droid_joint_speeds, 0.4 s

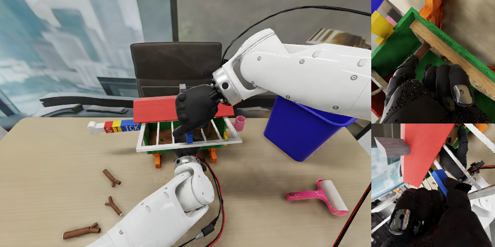R joints -1 -55 -5 -79 -83 -48 -36, 479 -10 259, 19 0 -98, 6 -100 1, 10, tips -14 -142 199, -12 -155 192, -21 -125 110, -6 -125 109, 8 -117 98. L joints 62 -92 -34 -56 8 24 53, 586 -55 126, 69 -70 -19, 71 70 -4, 30, tips -16 123 206, -5 161 199, -19 123 108, -9 124 94, 8 116 92. Camera 166 -8 612, 69 1 -72, 1 -100 0

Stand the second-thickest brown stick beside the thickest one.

[0.00, 0.00, 0.00, 0.00, 0.00, 0.00, 0.00, 1.00, 0.000, 0.000, 0.000, 0.000, 0.000, 0.000, 0.000, 0.000, 0.000, 0.000, 0.000, 0.000, 0.000, 0.000, 0.000, 0.15, 0.28, 0.00, -0.58, 0.00, 0.26, -0.05, 0.65, 0.000, 0.000, 0.000, 0.000, 0.000, 0.000, 0.000, 0.000, 0.000, 0.000, 0.000, 0.000, 0.000, 0.000, 0.000]
